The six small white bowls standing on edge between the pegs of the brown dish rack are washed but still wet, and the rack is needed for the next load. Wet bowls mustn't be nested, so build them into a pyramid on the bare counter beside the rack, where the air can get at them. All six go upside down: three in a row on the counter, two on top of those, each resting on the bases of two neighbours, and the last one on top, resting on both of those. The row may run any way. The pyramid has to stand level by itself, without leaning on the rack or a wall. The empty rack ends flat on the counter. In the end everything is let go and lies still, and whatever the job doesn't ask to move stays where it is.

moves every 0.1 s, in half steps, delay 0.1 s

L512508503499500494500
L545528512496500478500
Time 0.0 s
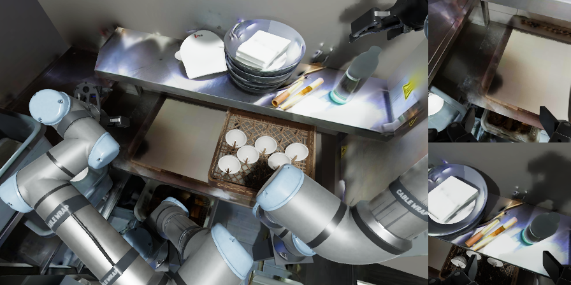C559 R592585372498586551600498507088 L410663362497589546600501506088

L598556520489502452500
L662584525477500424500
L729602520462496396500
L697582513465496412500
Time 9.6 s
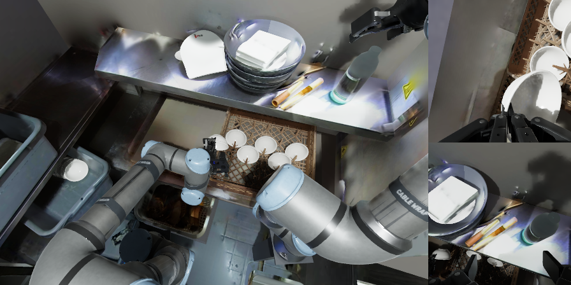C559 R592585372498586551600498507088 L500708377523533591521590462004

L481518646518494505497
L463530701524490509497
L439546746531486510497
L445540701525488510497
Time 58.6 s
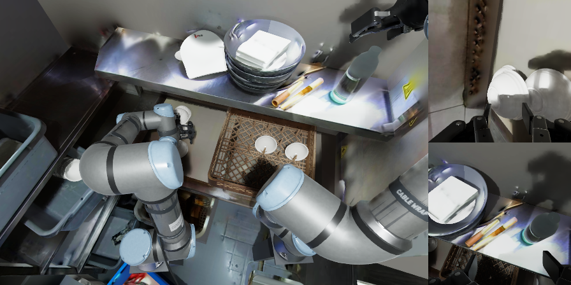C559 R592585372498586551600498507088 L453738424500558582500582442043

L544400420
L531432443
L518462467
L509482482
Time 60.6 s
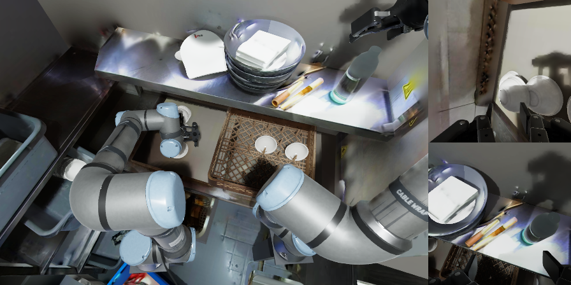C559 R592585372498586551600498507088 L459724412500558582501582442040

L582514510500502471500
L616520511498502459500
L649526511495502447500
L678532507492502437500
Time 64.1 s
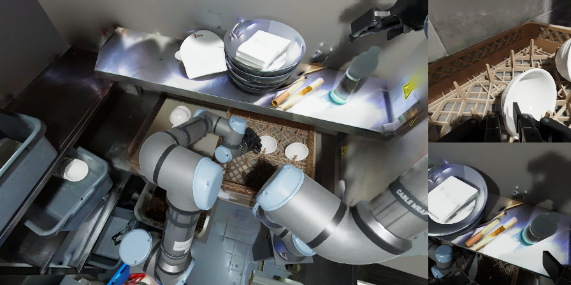C559 R592585372498586551600498507088 L559748400563554556560513421021

L511508508500500500480
L505506506500500500480
L504502503500500500480
L501500502
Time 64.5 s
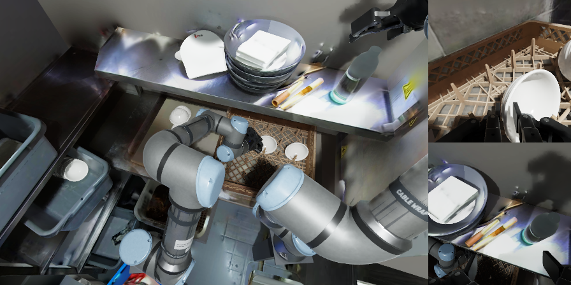C559 R592585372498586551600498507088 L561749402562554556560513421017

L501480502506500499487
L501462502512500497500
L500428500525500492500
L499396498537500489500
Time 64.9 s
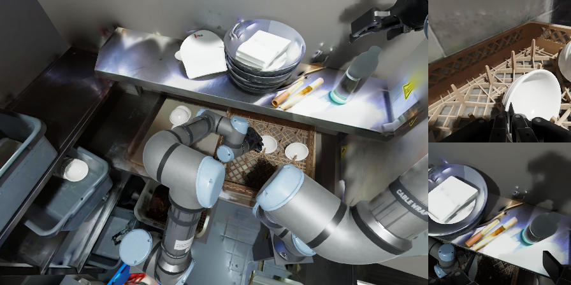C559 R592585372498586551600498507088 L561748402563553557560514421005

L486374493545500492496
L473360490548498495496
L447356490545496507496
L422356488539492517496
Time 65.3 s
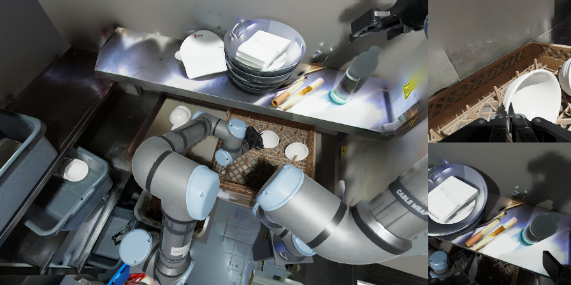C559 R592585372498586551600498507088 L560734402564540565561525425005

L402358489534488526496
L387360490532486531496
L379362488530484535496
L377364488530484535496
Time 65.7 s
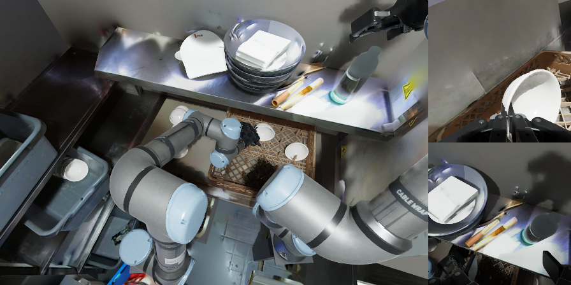C559 R592585372498586551600498507088 L549717400558535574561542432005

L404396490522486527496
L434430491516490519496
L460460495508494512496
L479480497504498505496
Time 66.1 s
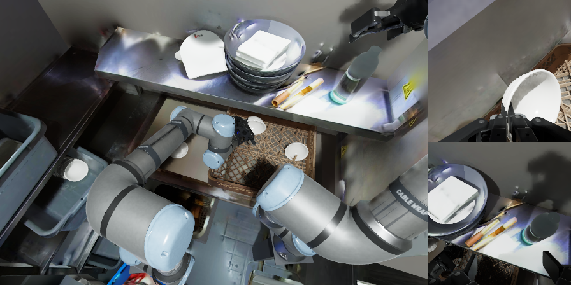C559 R592585372498586551600498507088 L537704399549534580558555441005

L488490499
L495496498
L497498499
hold
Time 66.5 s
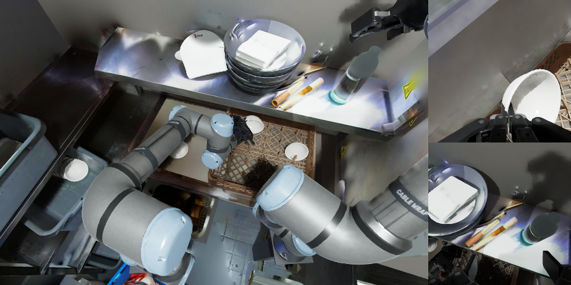C559 R592585372498586551600498507088 L536702399548533581558557442005

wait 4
L493500503501498502496
L479510517506498504496
L455522537513494509496
L424538558521492517496
L391554578528488522496
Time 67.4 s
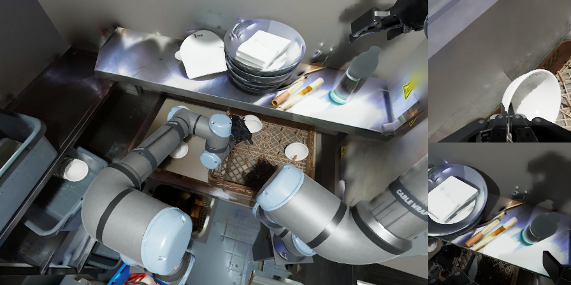C559 R592585372498586551600498507088 L534703400548532582558558443005

L359568589536486529496
L328576595541482536496
L301580590547478542496
L281580579550476549496
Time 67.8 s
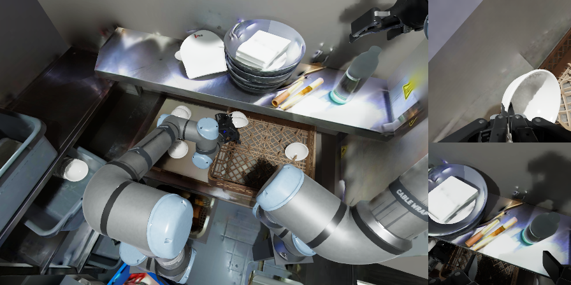C559 R592585372498586551600498507088 L518710411539524589553573457005

L266578562550472554496
L261572542550470558496
L262564522547466562496
L273554501543466562496
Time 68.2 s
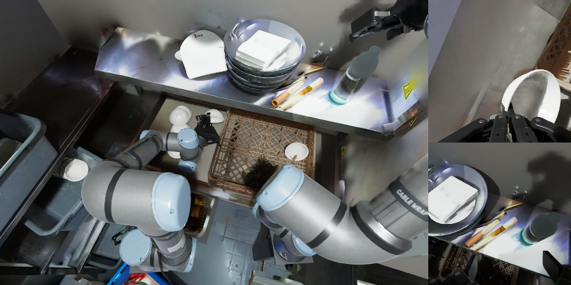C559 R592585372498586551600498507088 L490719420525511596539590479005

L289544485537466560496
L313536474531468556496
L341526467526470550496
L372520468520476542496
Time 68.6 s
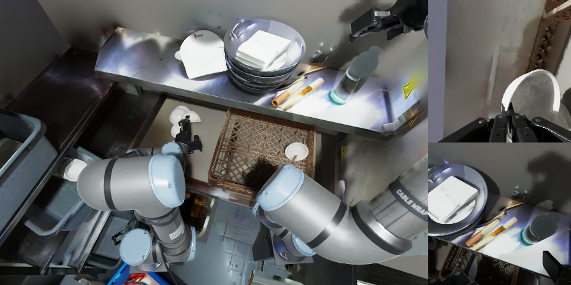C559 R592585372498586551600498507088 L464725420510499600517599499005

L408514473515482531496
L442508481509488520496
L468506489505492511496
L484504494503496505496
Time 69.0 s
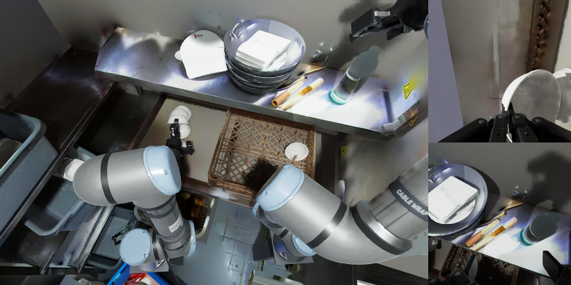C559 R592585372498586551600498507088 L452726416502493600502600507005

L492504497
L496504500
L498504501
hold
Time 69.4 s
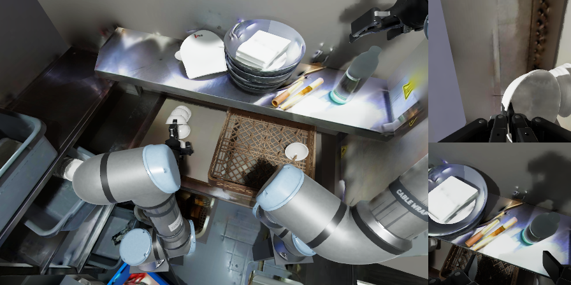C559 R592585372498586551600498507088 L450726416501492600500600508005

hold
L500514500
L500526500
L500532500
L499536498
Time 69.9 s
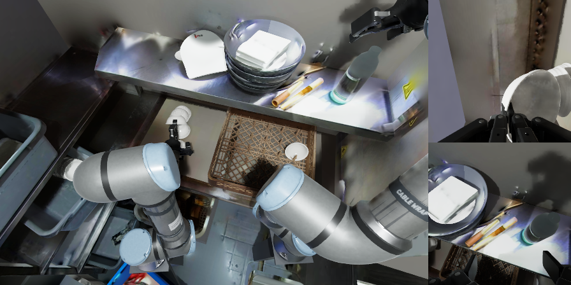C559 R592585372498586551600498507088 L450728416501492600500600508005

L499538498
L499536498
L500534500
L500526500
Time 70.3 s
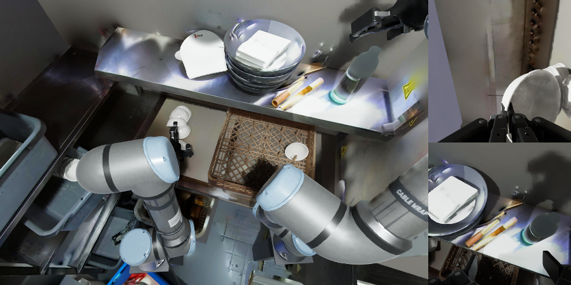C559 R592585372498586551600498507088 L450732416501492600500600508005

L500518500
L501516497485500501515
L501514497467500500515
L501518493453500500529
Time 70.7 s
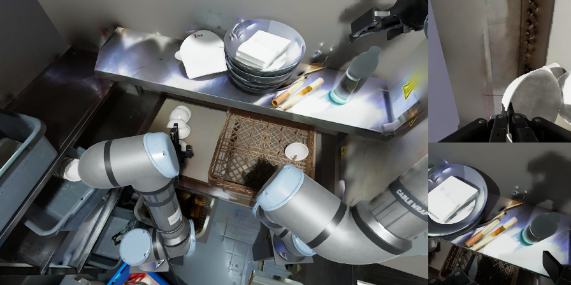C559 R592585372498586551600498507088 L450735416501494600500600506005

L499524489443500501529
L500528487438500500539
L500528487436500501527
L501532484436498500533
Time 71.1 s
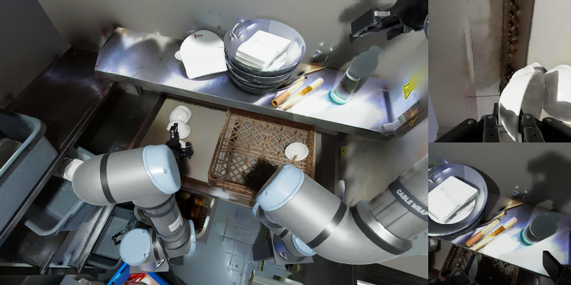C559 R592585372498586551600498507088 L450738415501516599500599484030

L502534481434498500525
L501538479434498500529
L501538479434498500522
L501538473452500501517
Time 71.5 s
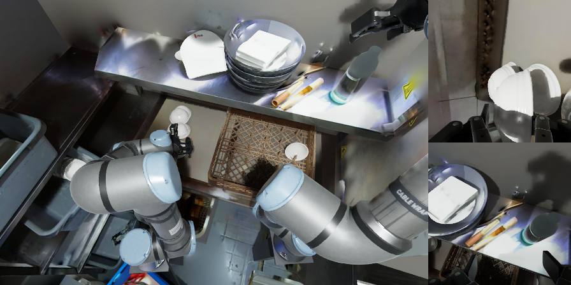C559 R592585372498586551600498507088 L450742413500542591500591458055

L501536469467500500510
L501528473480500500506
L501522473491500500500
L500518471
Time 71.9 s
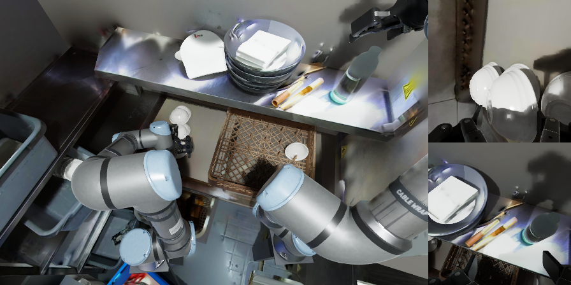C559 R592585372498586551600498507088 L450746410500556583500583444068

L501516469
L500512467
L501506464
L500502462
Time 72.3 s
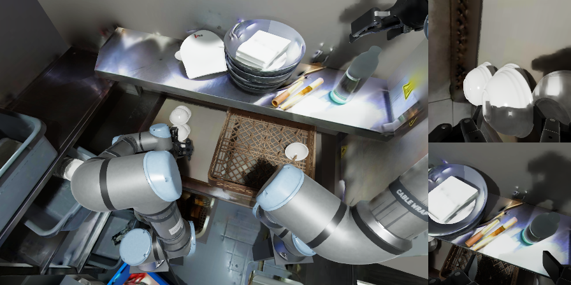C559 R592585372498586551600498507088 L450749407500557582500582443069

L499500461
L499500461
L508466452500500500472
L518432445500500500472
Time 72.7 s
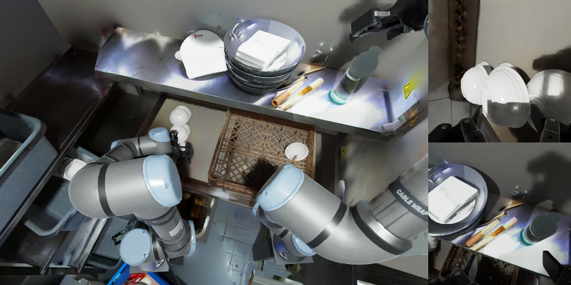C559 R592585372498586551600498507088 L450749402500557582500582443069

L537402443500500500472
L554382441
L567372444500500500479
L575366447500500500494
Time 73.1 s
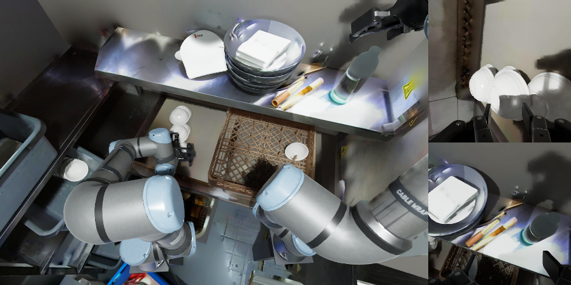C559 R592585372498586551600498507088 L454739396500557582500582443043

L558398459
L542428471
L523458483
L511478490
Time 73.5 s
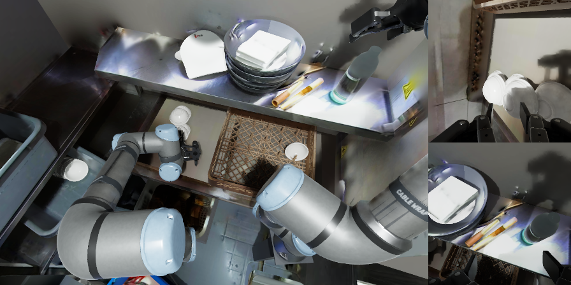C559 R592585372498586551600498507088 L461726391500557582500582443040

L505490496
L503494496
L502496499
hold
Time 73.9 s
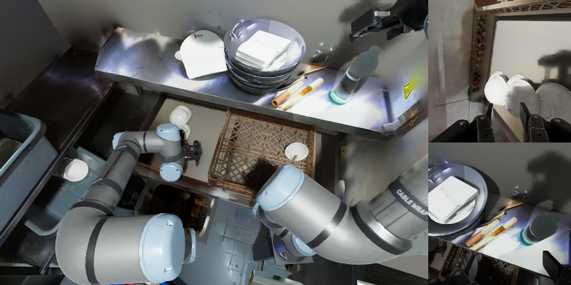C559 R592585372498586551600498507088 L462724390500557582500582443040

hold
L505498502499500498500
L518498509499500494500
L541498521499500485500
L566498533500500476500
L599498546499500465500
L630500556499500456500
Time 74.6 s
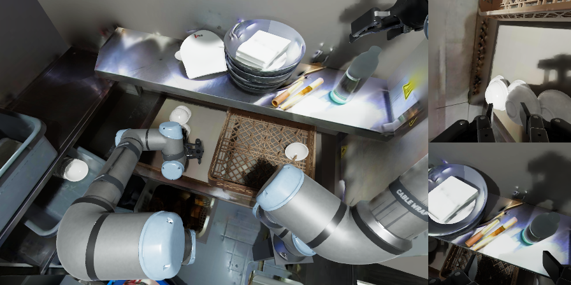C559 R592585372498586551600498507088 L466724392503557582504582443040

L662502563498500448500
L694508563494500441500
L722514558491500434500
L749522548486502429500
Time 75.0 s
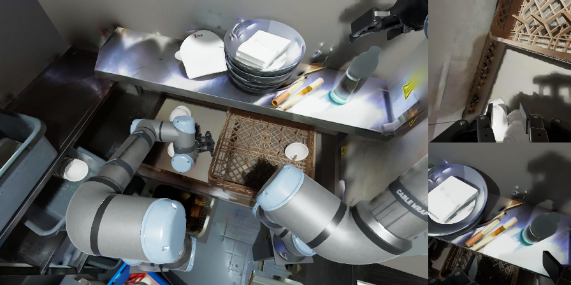C559 R592585372498586551600498507088 L484724399514556582521579442040

L769530536483502426500
L712526522484502443500
L725532508482502442500
L737538492477502442500
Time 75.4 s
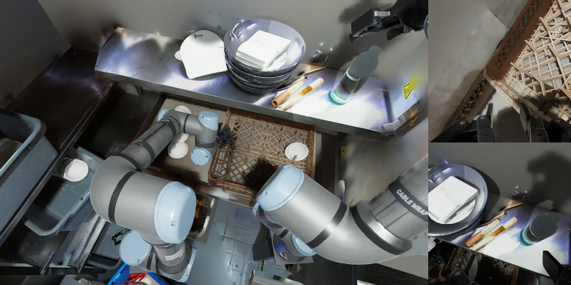C559 R592585372498586551600498507088 L510726404529555579540568438040

L763548475473502438500
L710540476477502451500
L718546461472502451500
L720550447471504452500
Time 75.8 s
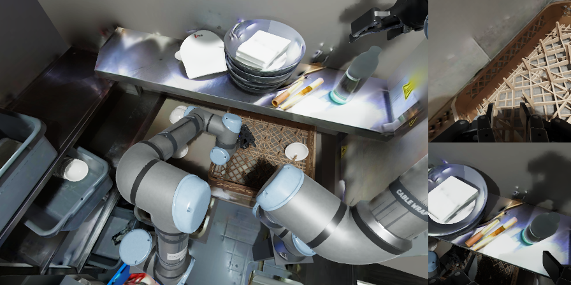C559 R592585372498586551600498507088 L541731403544553573555549432040

L731556431467504449500
L732560419465504450500
L717560413465504455500
L690556415469504462500
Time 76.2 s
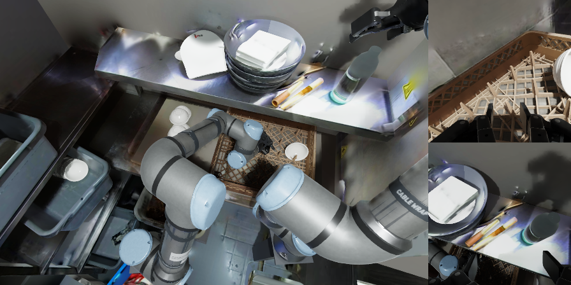C559 R592585372498586551600498507088 L568737396555551565562528426040

L655548425473504471500
L612536442481502478500
L572524461487502486500
L540514477492500493500
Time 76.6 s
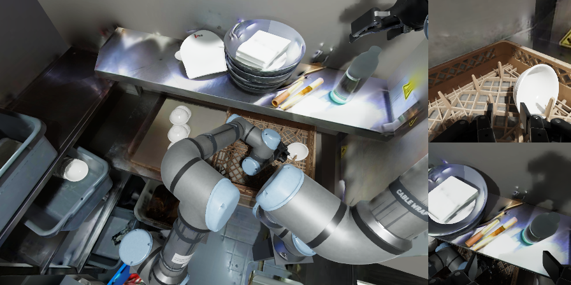C559 R592585372498586551600498507088 L587743387563550559563510423040

L521508488
L510504493
L505504496
L502504499
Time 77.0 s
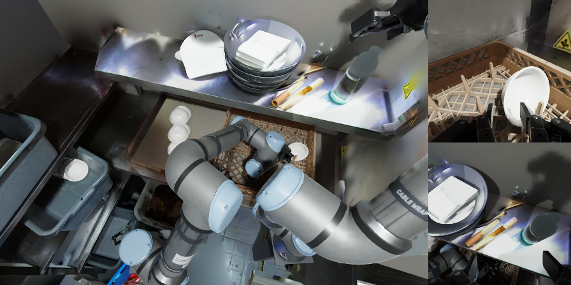C559 R592585372498586551600498507088 L591744385565550558563507423040

hold
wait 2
L507508506500500500490
L514512511500500500490
L521516517500500500480
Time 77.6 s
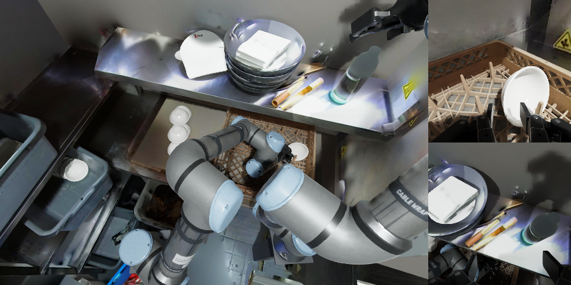C559 R592585372498586551600498507088 L592745385564550558563507423040

L525518521500500500480
L527520525500500500484
L528522527500500500490
L530522526500500500495
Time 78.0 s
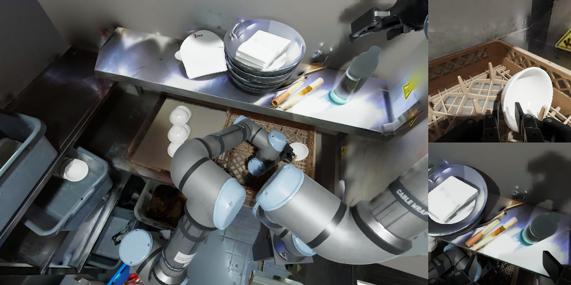C559 R592585372498586551600498507088 L594747387564550558563507423023

L530524526
L523518520
L515514513
L511508508500500500480
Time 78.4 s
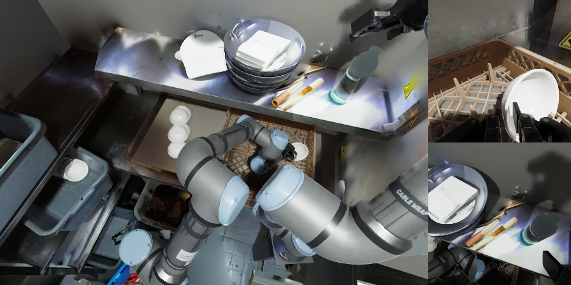C559 R592585372498586551600498507088 L598749390564550558563507423021

L506506504500500500480
L503502501500500500480
hold
L500482500505500497486
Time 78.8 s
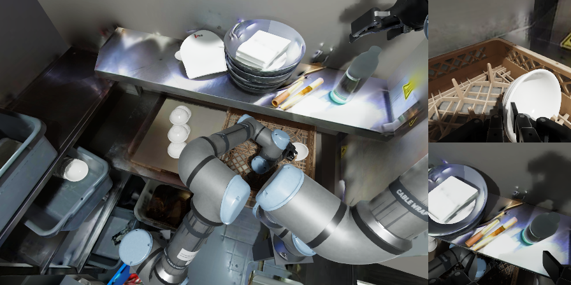C559 R592585372498586551600498507088 L599750391565550558563507423009

L501464502512500497500
L500432500523500493500
L500402500535500490500
L491380495542500491497
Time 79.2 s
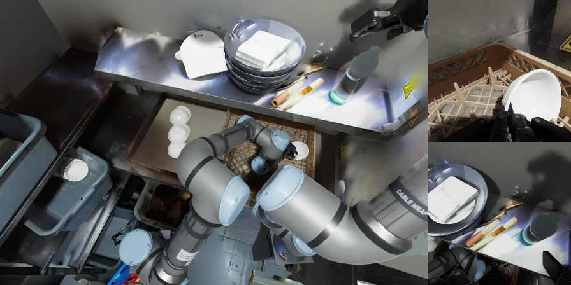C559 R592585372498586551600498507088 L599747391565547560563510423004

L483366492546500494497
L456360492542496504497
L431360490538492515497
L409362490533490524497
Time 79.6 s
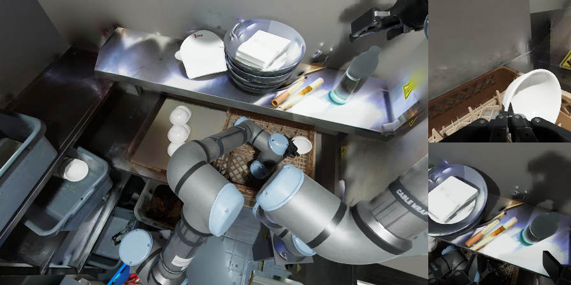C559 R592585372498586551600498507088 L597732391566535567564522426004

L396364490532486529497
L416398491522490523497
L439430493515492517497
L465460497509496509497
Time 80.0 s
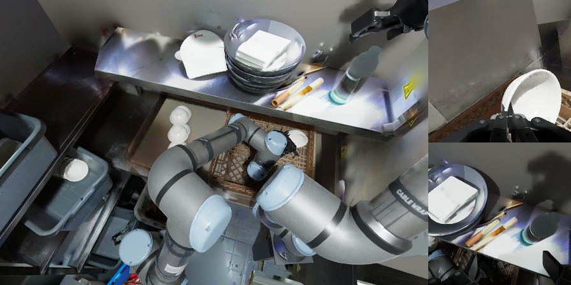C559 R592585372498586551600498507088 L586717390559532574564537433004

L481478498504498505497
L490488498
L494494501
L496496500
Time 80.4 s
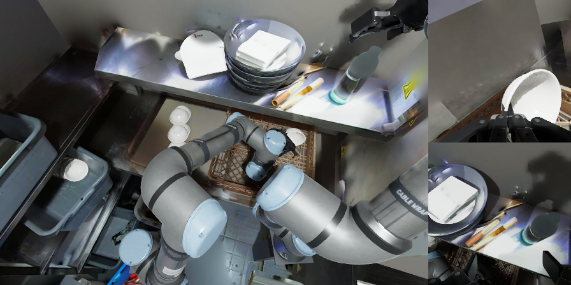C559 R592585372498586551600498507088 L583714389557532576564541435004

L497496499
L497496499
L498496501
L498496501
L498496501
L498496501
L498496501
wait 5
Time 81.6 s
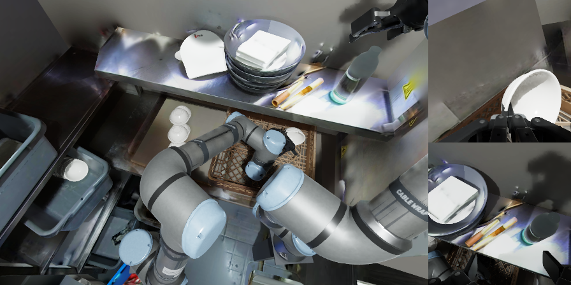C559 R592585372498586551600498507088 L583713390557531576564541435004

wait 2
L492502506501500502497
L470504530506498504497
L433506565513494509497
L388508604525490515497
L338510639533486524497
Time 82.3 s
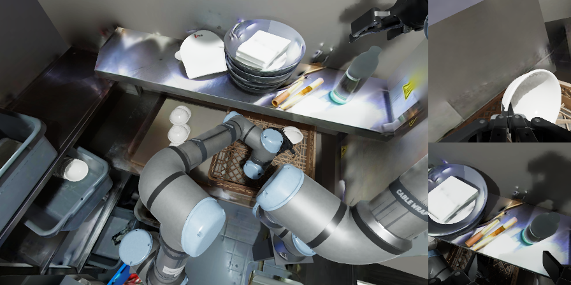C559 R592585372498586551600498507088 L579713393556531577564543436004

L287510663544482532497
L321508631535484528497
L286508637540482534497
L252508635544478541497
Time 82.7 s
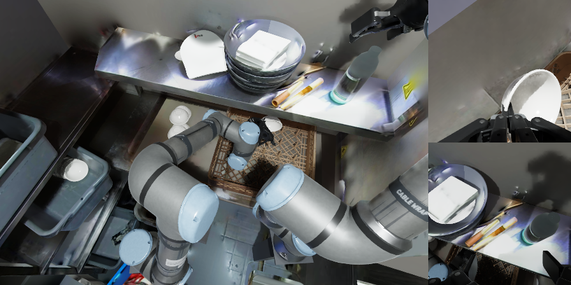C559 R592585372498586551600498507088 L558715410548524584562559448004

L296506606536482534497
L256506607540476543497
L225504597545472552497
L274502574536476543497
